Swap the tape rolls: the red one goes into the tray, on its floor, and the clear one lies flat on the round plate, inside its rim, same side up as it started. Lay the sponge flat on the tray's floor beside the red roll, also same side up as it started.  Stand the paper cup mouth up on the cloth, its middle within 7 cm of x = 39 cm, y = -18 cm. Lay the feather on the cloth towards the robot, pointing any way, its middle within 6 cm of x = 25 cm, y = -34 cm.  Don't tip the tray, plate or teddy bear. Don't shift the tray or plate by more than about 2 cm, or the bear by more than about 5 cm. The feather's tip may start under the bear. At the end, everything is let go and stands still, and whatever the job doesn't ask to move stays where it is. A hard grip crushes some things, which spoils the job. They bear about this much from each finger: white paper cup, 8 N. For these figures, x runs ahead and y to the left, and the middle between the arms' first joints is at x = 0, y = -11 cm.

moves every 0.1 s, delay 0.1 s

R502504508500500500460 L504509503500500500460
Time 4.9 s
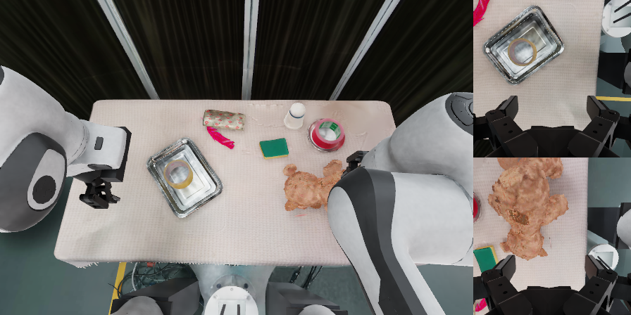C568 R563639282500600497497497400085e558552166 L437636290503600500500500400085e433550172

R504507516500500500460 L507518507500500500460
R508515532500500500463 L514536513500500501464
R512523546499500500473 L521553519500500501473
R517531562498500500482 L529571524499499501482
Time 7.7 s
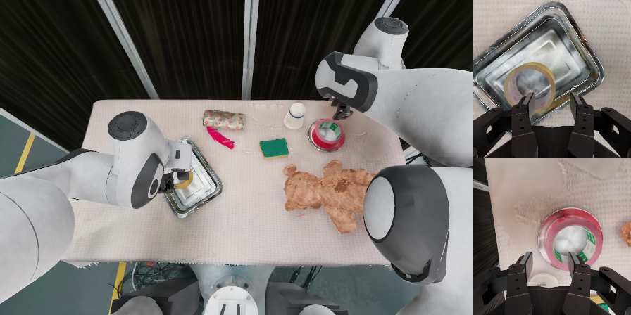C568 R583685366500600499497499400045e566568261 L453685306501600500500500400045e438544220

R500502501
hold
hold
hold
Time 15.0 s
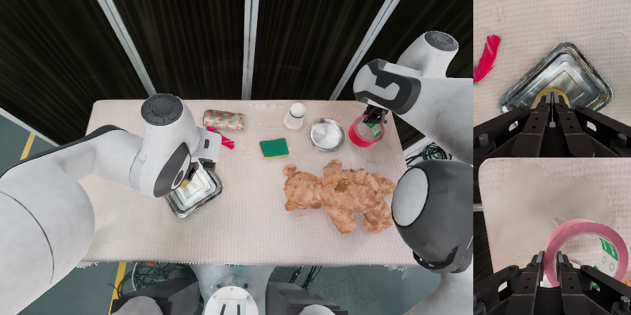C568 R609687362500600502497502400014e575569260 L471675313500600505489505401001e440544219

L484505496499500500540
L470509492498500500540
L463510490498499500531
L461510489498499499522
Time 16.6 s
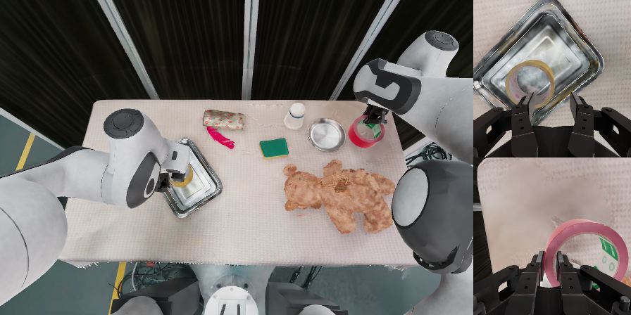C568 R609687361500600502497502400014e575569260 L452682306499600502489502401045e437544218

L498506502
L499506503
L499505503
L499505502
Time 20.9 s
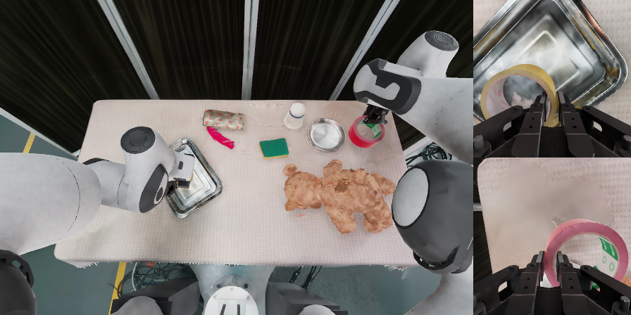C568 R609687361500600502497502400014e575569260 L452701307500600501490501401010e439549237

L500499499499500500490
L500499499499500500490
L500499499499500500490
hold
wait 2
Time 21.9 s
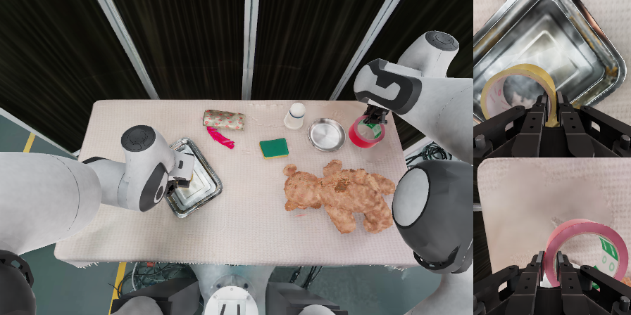C568 R610687361500600502497502400014e576569260 L451700306500600499490499401010e439549235

R543492485 L502443502
R547490483 L519430507503503499490
R546488484 L535424511504506499490
R535490489 L558442516504509499490
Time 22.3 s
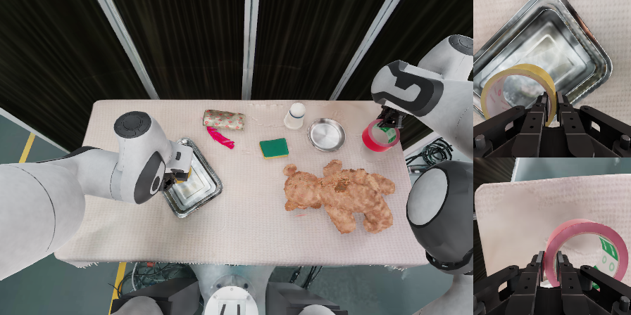C568 R622686357500600502497502400014e580569259 L453688308500600498490498401010e438546226

R524492494 L574462520503511499491
R511495499 L583484523502511499491
R503497502 L586498526501511499491
R499497503 L586505530500511499491
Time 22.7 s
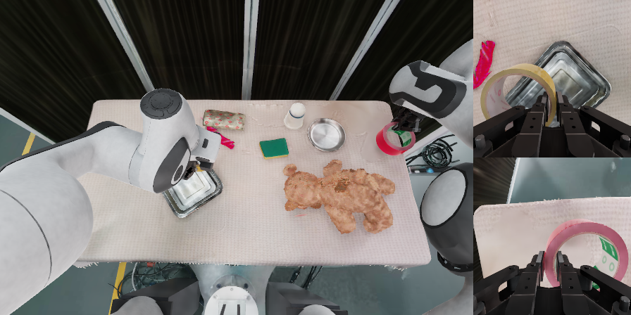C568 R630684354501600502497502400014e582568257 L477673313501600503477503403009e442545222

R499498503 L585508534500511499491
R499498503 L584508538501511499491
R499499503 L584507539501511500491
L585506540501511500491
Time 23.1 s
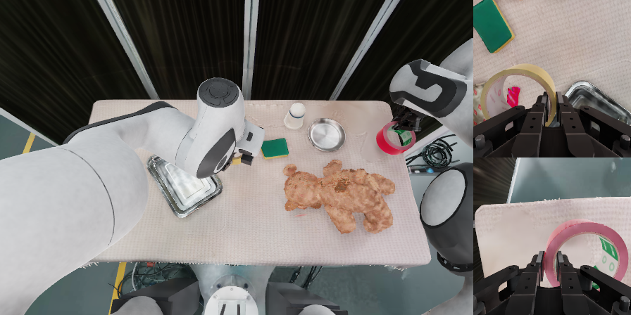C568 R630684354500600502497502400014e582568257 L499674320502600503466504406009e447549232

L587505540502511500491
L588505540502511500491
L589506540502511500491
L589506540502511499491
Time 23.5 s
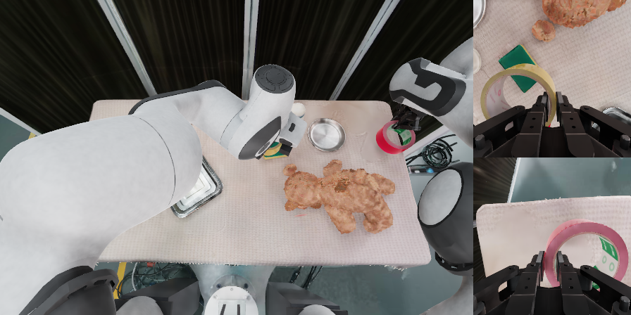C568 R630683354500600502497502400014e582568257 L527674329503600504453505412009e457558246

L590506541502511499491
L590506542502511499491
L591505543502511499491
L588514543502511499491
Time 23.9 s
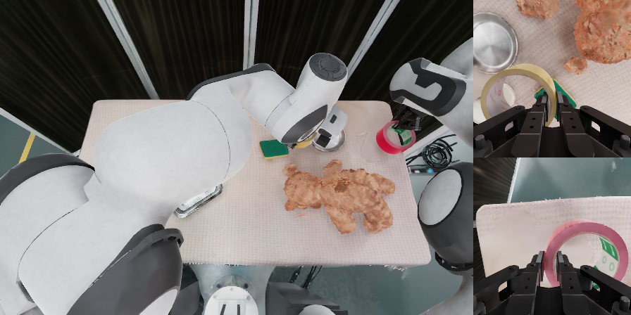C568 R630683354500600502497502400014e582568257 L552675336504600504444506418009e469571256

L585522542502511499491
L564536537502508499491
L545546533502505498491
L525541529503503498491
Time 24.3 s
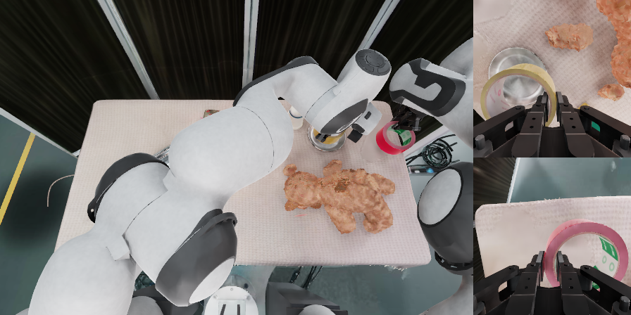C568 R630684354500600502497502400014e582569257 L572682342504600504437506423009e480589263

L511532524503502499491
L505515520503501499491
L505502517503501499491
L505495515504501499491
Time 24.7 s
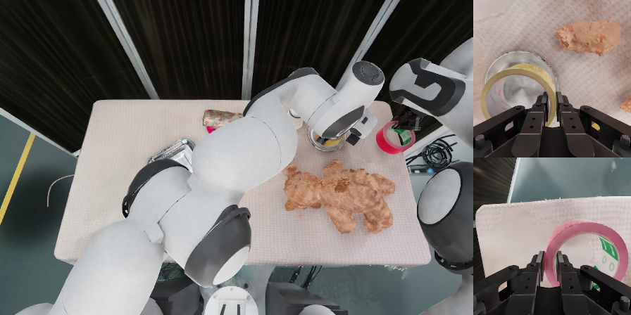C568 R630684354500600502497502400014e582569257 L574692344505600503437505423009e484599265

L504494512503502499491
L503496511503502499491
L501498510503502500491
L501500508
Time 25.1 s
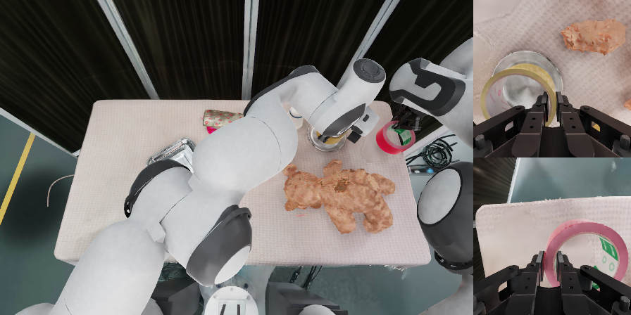C568 R630684354500600502497502400015e582569257 L575690346505600504436507423009e484600265

L501501506
L501501503
hold
hold
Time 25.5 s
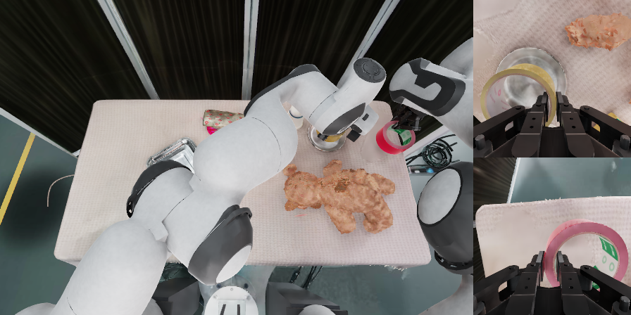C568 R630684354500600502497502400015e582569257 L575690348505600506435508424009e485601266

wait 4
L501507498
L501513497
L501513497
L502516498
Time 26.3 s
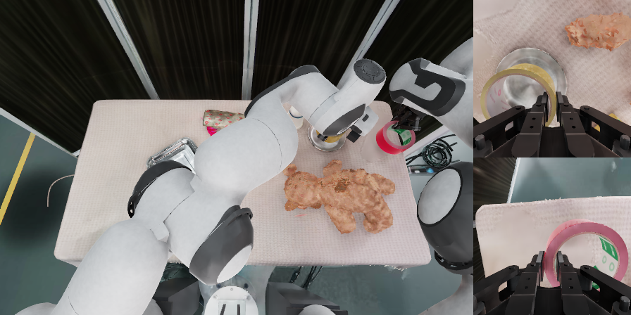C568 R630684354500600502497502400015e582569257 L575692347504600505435507424009e485602266

L503516500
L503515502501499498491
L504513502
L504510503501499498491
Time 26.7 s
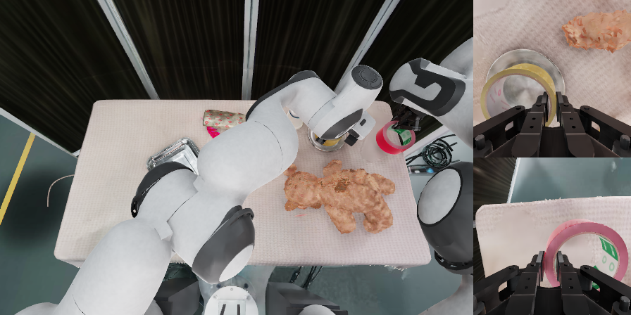C568 R630684354500600502497502400015e582569257 L575696347504600505435506424009e485604266

L504509502
L504509503
L504510503
L504508503
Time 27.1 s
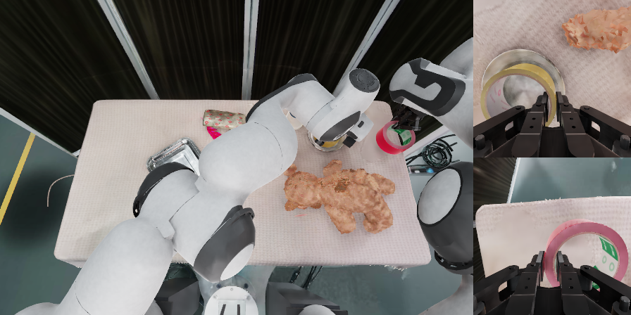C568 R630684354500600502497502400015e582569257 L575699347504600505435506424009e486605266

L504506503
L505503503
L505502503
L504501503
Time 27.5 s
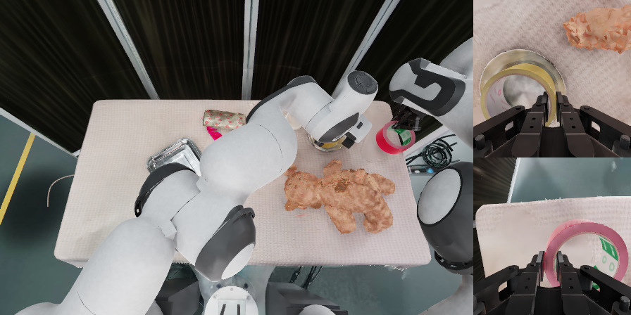C568 R630684354500600502497502400015e582569257 L575700347505600505435507424009e486606266

L502501502
hold
hold
hold
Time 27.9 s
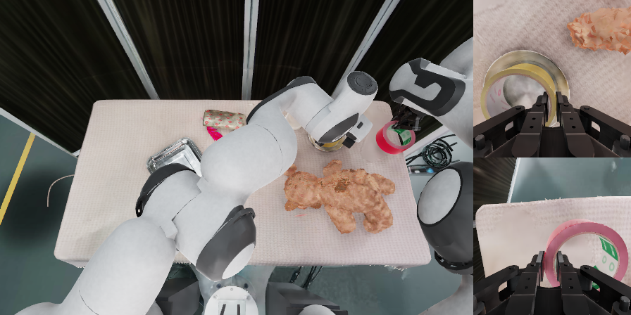C568 R630684354500600502497502400015e582569257 L576700348506600506435508424009e486607266

hold
hold
L500500499500499500529
L500500499500500500529
L500500499500500500527
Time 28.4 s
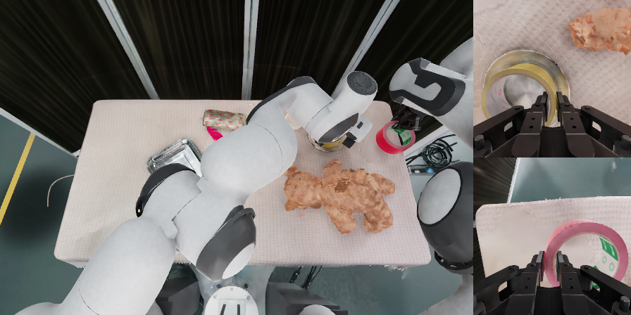C568 R630684354500600502497502400015e582569257 L576700348506600506436508424020e486607266

L499500499500500500518
L499500499500500500509
hold
hold
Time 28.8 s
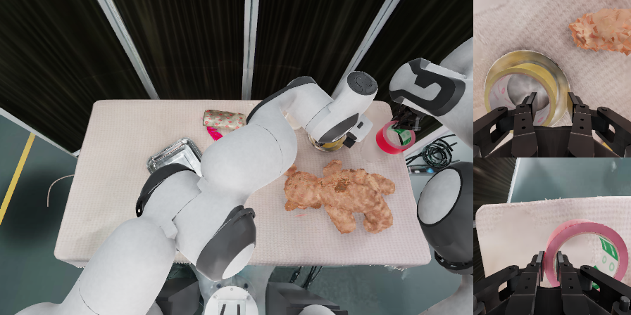C568 R630684355500600502497502400015e582569257 L576700348506600506436509424038e486606266

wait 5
L499490499
L499479499
L492460497
L484444494499498500500
L457445483498495501500
L433451474497493502500
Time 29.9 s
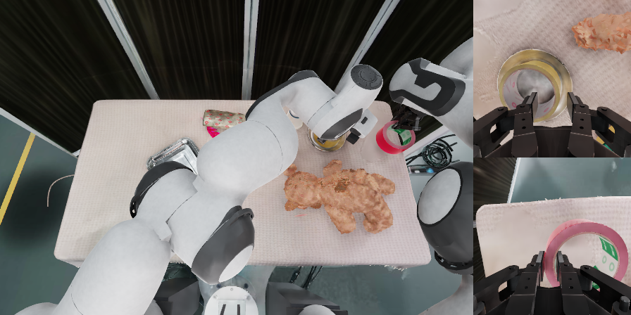C568 R630684355500600502497502400015e582569257 L575689349507599509437511423038e483597265

R495493499 L413462464495491502500
R490487498 L402471457495490501500
R468487496 L395480448494490502500
R449487493 L393489439493490502500
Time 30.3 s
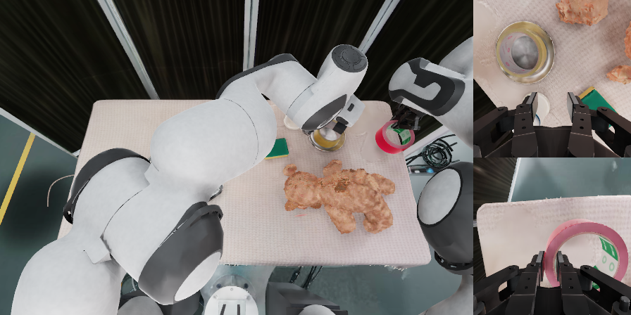C568 R629683355500600502498502400015e581568257 L557677348507599511444512418038e472579261

R425490489 L395493435493490502500
R410493484 L399489438495490501500
R404494480 L404480445497490500500
R405494477498502498490 L407473451498490500500
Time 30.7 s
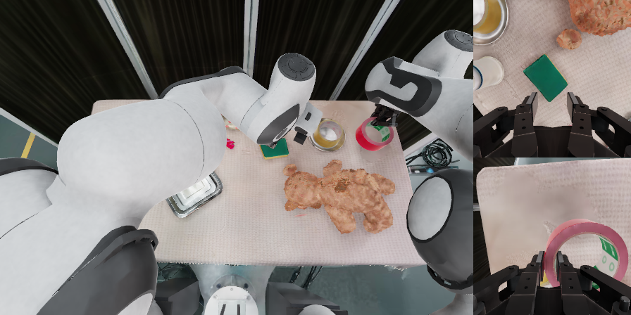C568 R608682356498600503498502400015e575564255 L528675335503600506453506412038e458561249

R409494475498502497490 L409471454498491499500
R412493475499502497490 L410471457499492499500
R414494476500502497490 L411472459499492499500
R414494476500502498490 L413473460500492499500
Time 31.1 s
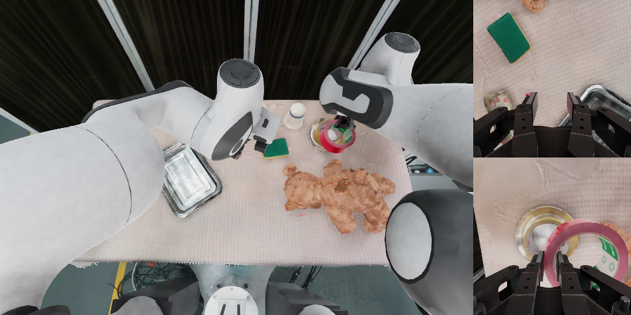C568 R579682354498600501498501400015e566560251 L501669325501600504464504407038e447549233

R415495477 L414474460499492498500
R415495478499502497490 L415474460499492498500
R416496479500502497490 L415474459499492499500
R416496481500502497490 L416473459498492499500
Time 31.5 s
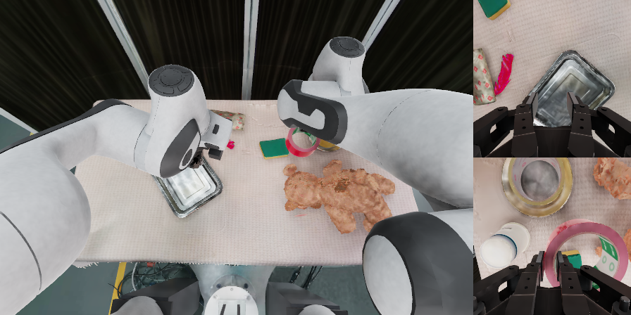C568 R547682349498600501498500400015e557557248 L470662315500600504476504403038e439544213

R417496482500501497490 L418473458498493499500
R418496483500501497490 L419473459498493499500
R418497484500502497490 L419473460498493499500
R418497487500502497490 L418473461498493499500
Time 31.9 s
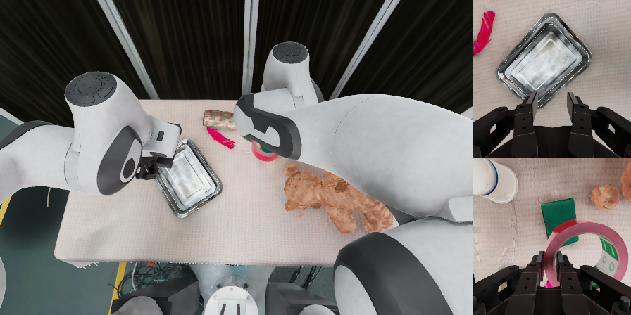C568 R519681344498600501498501400015e549557247 L445656305500600503487503401038e434544196

R417498491500502497490 L418474462498493500500
R416500493499502497490 L420474463498493500500
R416502494498502497490 L431477467498495500500
R415504495498502497490 L441480472498496500500
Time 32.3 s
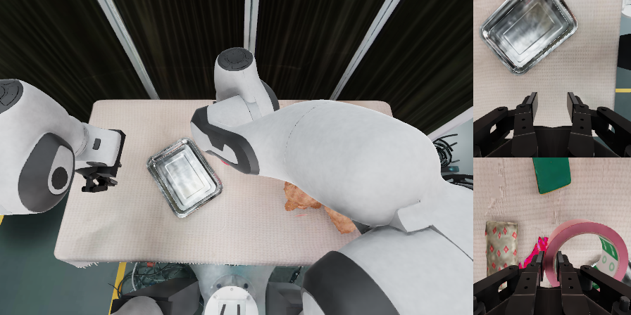C568 R492680340498600501498501400015e541559248 L420649296500600502497502400038e433546183

R415504497498502497490 L459484478
R415504498499502496490 L472488483498500500500
R419510499499502496490 L486492489
R422517500499502496490 L494494492497502500500
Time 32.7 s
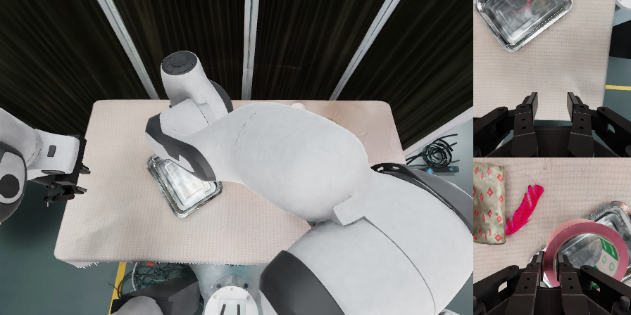C568 R468680337497600501498500400015e533565251 L409646292499600503502503400038e434548179

R445534502499502496490 L498495494497503499500
R466548505499502496490 L499495494497503499500
R487551507499502496490 L499495495498503499500
R497548509500502497490 L499495495498503500500
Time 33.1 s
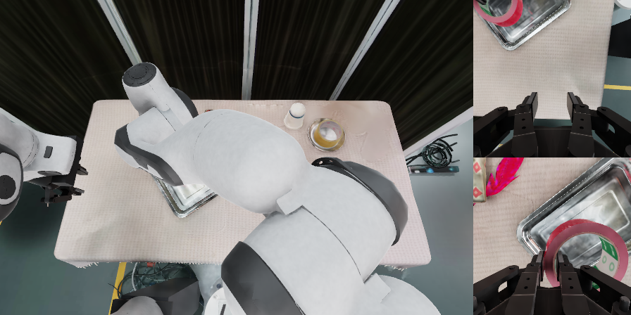C568 R451689335498600499498499400015e524574255 L408646291499600502502502400038e434548178

R500536510502501497490 L498495497
R500525509502501497490 L498495498
R499513507502501498490 L498496500
R499504506502501498490 L499497501
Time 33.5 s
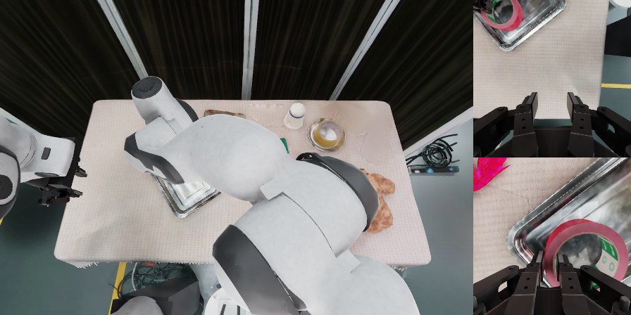C568 R451701336499600497498497400015e521581260 L408645290500600501499501400038e434548177

R499500506503501498490
R500500505503501498490
R501500504502501497490
R501501503502501497490
